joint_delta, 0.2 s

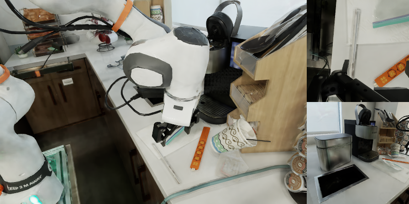R joints -25 -3 1 -139 20 131 48, 435 -137 93, 2 27 -96, 100 6 4, 88. Camera 204 -545 500, 34 80 -50, 90 -43 -9

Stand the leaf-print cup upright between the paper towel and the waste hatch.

R505547517530414657387500
